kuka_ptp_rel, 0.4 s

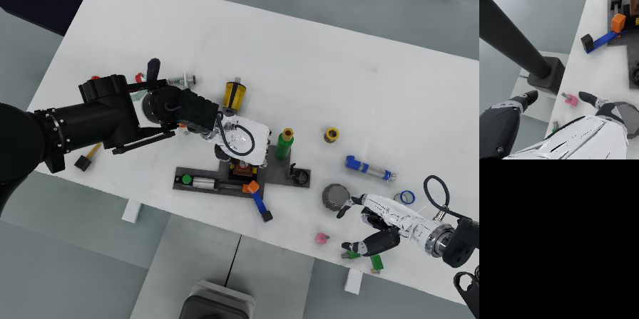R joints 75 -52 -14 84 -50 24 7, 346 -175 129, -48 54 -69, 87 35 -34, 50, tips 0 94 197, -1 172 206, -11 117 143, -31 122 144, -48 129 144. L joints -86 9 31 -52 93 8 -35, 412 50 71, -23 -1 -97, 20 -98 -3, 29, tips 26 102 198, 28 161 207, 31 119 145, 50 121 142, 66 128 140. Camera 241 -21 760, 25 12 -96, 36 -93 -2

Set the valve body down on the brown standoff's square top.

R: GRIP(54.7)
L: PTP_REL {A1 -0.72, A2 0.27, A3 -0.10, A4 -0.25, A5 -0.20, A6 -0.33, A7 -0.51}
L: GRIP(64.0)
L: SET_thumb({thumb_x -0.4, thumb_y -11.3, thumb_z 0.4})
L: SET_index({index_x -0.4, index_y 12.1, index_z 1.8})
